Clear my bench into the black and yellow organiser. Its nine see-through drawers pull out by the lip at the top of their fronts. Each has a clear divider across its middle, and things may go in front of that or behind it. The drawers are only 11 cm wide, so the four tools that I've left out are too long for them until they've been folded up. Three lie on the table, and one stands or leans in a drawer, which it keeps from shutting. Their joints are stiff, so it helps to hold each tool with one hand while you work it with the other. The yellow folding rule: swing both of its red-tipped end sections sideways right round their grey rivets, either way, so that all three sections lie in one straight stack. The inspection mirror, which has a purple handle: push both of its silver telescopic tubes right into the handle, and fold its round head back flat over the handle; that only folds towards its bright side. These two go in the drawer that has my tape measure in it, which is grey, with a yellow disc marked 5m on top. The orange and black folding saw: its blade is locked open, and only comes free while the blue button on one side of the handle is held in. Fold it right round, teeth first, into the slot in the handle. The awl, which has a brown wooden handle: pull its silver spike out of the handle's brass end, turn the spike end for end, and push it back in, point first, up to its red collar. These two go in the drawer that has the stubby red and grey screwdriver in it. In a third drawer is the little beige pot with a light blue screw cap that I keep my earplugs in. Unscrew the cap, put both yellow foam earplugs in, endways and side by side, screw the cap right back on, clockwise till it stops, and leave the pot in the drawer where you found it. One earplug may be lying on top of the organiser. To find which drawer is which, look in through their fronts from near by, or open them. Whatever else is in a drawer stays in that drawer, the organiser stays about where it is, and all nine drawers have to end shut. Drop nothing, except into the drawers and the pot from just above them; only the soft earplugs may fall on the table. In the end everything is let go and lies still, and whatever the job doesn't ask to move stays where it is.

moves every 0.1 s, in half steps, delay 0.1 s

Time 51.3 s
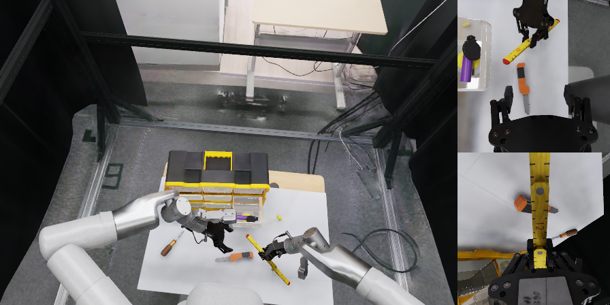C561 R535807305440580499447460426016e623726249 L507776308569570481497477403069e394703290

R468464501511496529490 L498512484493490469500
R471454496513498532490 L493524483491488465500e463556457
R473450496513498532490 L496526484491488465500e472556462
R473446496513498534490 L500528488491488465500
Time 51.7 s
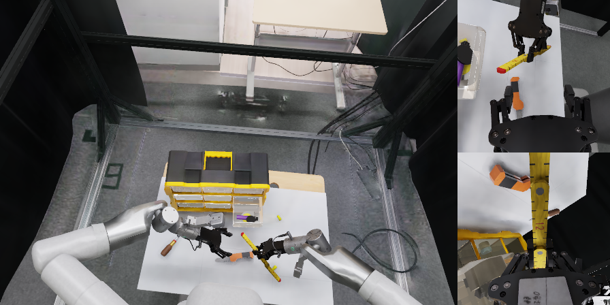C561 R528798305425566503458456420016e624725246 L507778305584552483497473404069e388711283

R473446498511496535490 L500532490491488465500
R475448498511496533490 L498536490491488465500
R476448502513498532490 L498540490491488465500
R476448500513498534490 L500540488489490465500
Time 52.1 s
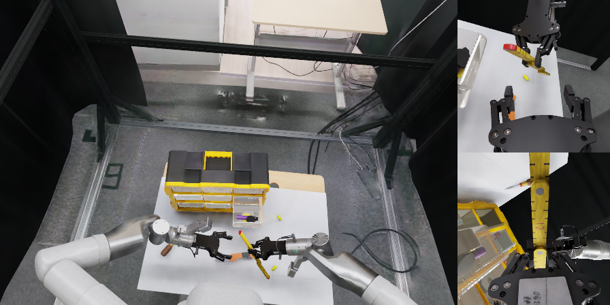C561 R522786305411544506472455415016e625725243 L508782304596526488497470405069e386720280

R475450498511498535490 L502540488489490467500
R486474500505500519490 L501528492493494483500
R486476500504498516490 L501524492493494483500e511542494
R484466500509498521490 L501514496496492476500e515548494
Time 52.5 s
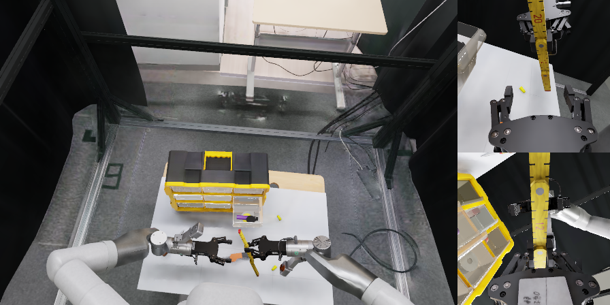C561 R518778304404526507482457412016e624726242 L508788302599507493495465406069e390730281

R482468501509498521490 L503524493495492479500
R490486500504500512490 L504514497496496488500
R492486501502500510490 L502510500496498490500
R490484500504498510490 L502506502498496488500
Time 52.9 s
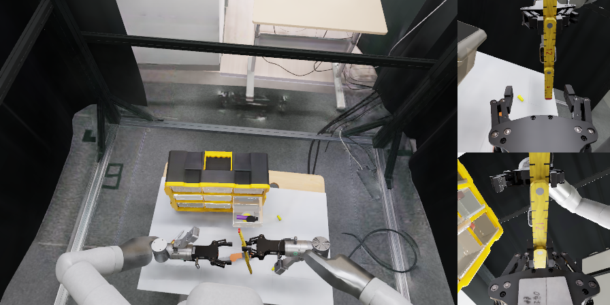C561 R515772304401514507488459410016e624728242 L508791301600494496495463407069e393738280

R490484502504498510490 L502510500498496490500
R492488501504500510490 L502508498499498492500
R494490501503500508490 L502506502499498492500
R494490499501498508490 L502506502499496492500
